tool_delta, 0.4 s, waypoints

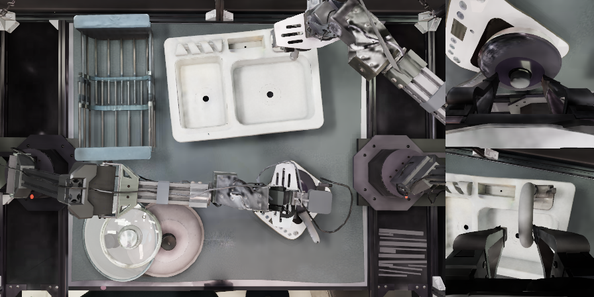R 157 748 244, -19 97 17, 97 16 19, 32. L 192 861 -97, 51 86 -4, 7 1 100, 55. Camera 959, 1 100 2, 100 -1 0

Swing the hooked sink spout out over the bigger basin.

R500494501500500500523 L502501501500501500500
